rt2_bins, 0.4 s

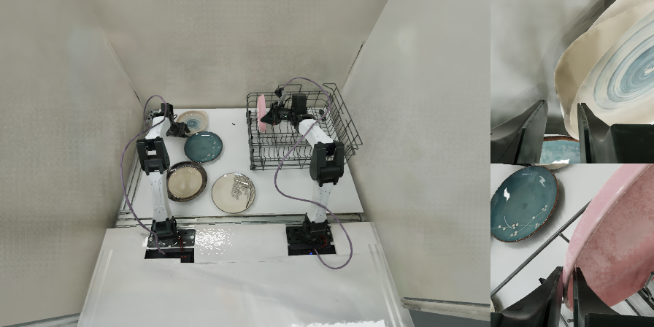R 520 -121 205, 48 83 -29, 73 -56 -39, 7. L 574 304 25, 38 -7 -92, 91 -13 39, 25. Camera -182 2 952, 51 -3 -86, -3 -100 2

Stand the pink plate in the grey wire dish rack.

0 128 131 123 119 128 129 255 130 129 124 128 129 128 176
